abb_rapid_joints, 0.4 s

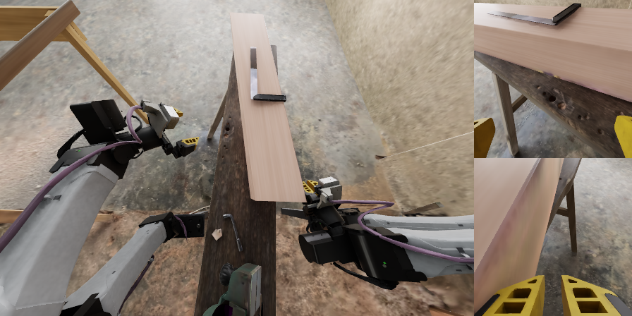R joints 98 62 31 -60 62 84, 126 -155 123, 87 11 -47, 18 -98 11, 13. L joints 12 67 44 -22 57 47, 303 229 203, 54 -75 -38, -83 -54 -11, 94. Camera 78 91 565, 32 -4 -95, -3 -100 3
T_ROB_R: MoveAbsJ [97.6,62.1,31.3,-59.6,61.8,83.6], vmax, fine, tool0;
T_ROB_R: g_MoveTo 12.6;
T_ROB_L: MoveAbsJ [11.5,67.1,44.3,-22.4,57.2,47.1], vmax, fine, tool0;
T_ROB_L: g_MoveTo 94.4;

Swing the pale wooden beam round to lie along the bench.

T_ROB_R: MoveAbsJ [98.4,65.5,35.1,-51.3,62.0,83.2], vmax, fine, tool0;
T_ROB_R: g_MoveTo 13.8;
T_ROB_L: g_MoveTo 93.5;
